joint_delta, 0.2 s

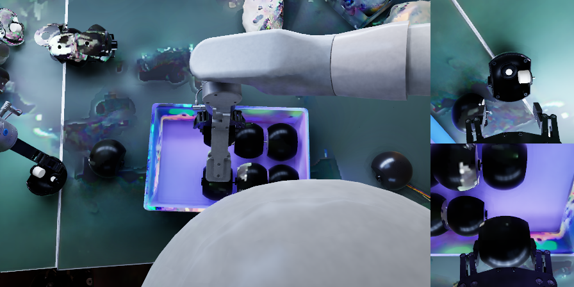R joints 97 9 -119 -88 4 -11 62, 366 21 123, 0 0 -100, 3 100 0, 68. L joints -103 73 131 -95 113 -59 29, 320 406 98, -7 -11 -99, 50 86 -12, 70. Camera 110 44 899, 27 -1 -96, -5 -100 0

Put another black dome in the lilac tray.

R495490502507508517503459 L504495509516515518522501
